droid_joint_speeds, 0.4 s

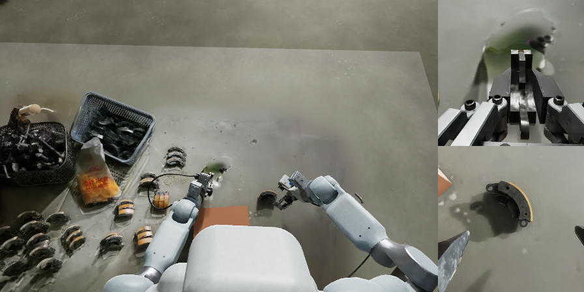R joints -37 44 -25 81 21 -34 -31, 459 -198 92, 24 36 -90, 83 -57 0, 101. L joints 60 -79 -9 -70 -10 18 2, 538 98 51, 71 -26 -65, -34 -94 0, 19. Camera -1 30 1442, 45 2 -89, 3 -100 -1

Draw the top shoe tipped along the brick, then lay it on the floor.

[0.01, 0.00, -0.01, 0.00, 0.00, 0.00, 0.00, 0.00, 0.01, 0.00, 0.00, -0.02, 0.00, 0.00, 0.00, 1.00]
